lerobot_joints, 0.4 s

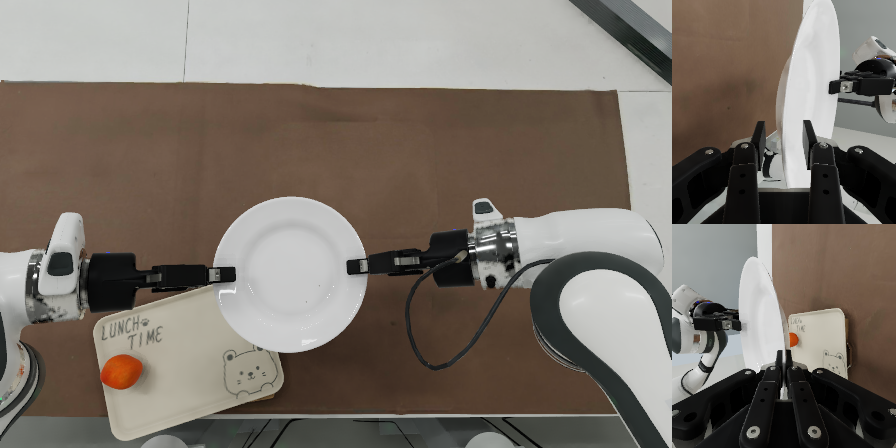R joints 19 -8 -2 -121 69 112 -15, 469 -40 332, -6 90 -44, 2 -43 -90, 5. L joints -2 -20 -6 -132 -70 105 17, 455 152 334, 6 -90 -43, 4 -43 90, 33. Camera 448 0 872, 16 -2 -99, 0 -100 2
{"right_j1.pos": 19.5, "right_j2.pos": -7.9, "right_j3.pos": -2.0, "right_j4.pos": -121.4, "right_j5.pos": 69.0, "right_j6.pos": 112.0, "right_j7.pos": -15.2, "right_grip.pos": 6, "left_j1.pos": -2.2, "left_j2.pos": -20.1, "left_j3.pos": -5.7, "left_j4.pos": -132.1, "left_j5.pos": -70.1, "left_j6.pos": 105.3, "left_j7.pos": 16.8, "left_grip.pos": 38}

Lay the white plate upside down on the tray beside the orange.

{"right_j1.pos": 19.5, "right_j2.pos": -7.9, "right_j3.pos": -2.0, "right_j4.pos": -121.4, "right_j5.pos": 69.0, "right_j6.pos": 112.1, "right_j7.pos": -15.2, "right_grip.pos": 0, "left_j1.pos": -2.5, "left_j2.pos": -20.1, "left_j3.pos": -5.1, "left_j4.pos": -132.1, "left_j5.pos": -70.1, "left_j6.pos": 105.3, "left_j7.pos": 17.1, "left_grip.pos": 38}
